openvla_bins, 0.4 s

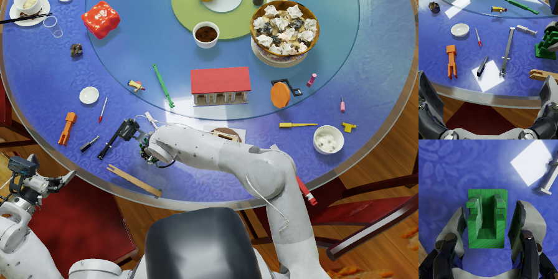R -215 25 1164, -41 6 91, 54 -79 30, 57. L -464 68 1011, 36 -74 57, 93 34 -14, 126. Camera 1139, -1 -36 -93

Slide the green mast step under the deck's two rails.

128 127 129 128 128 129 0 128 128 128 128 128 128 255
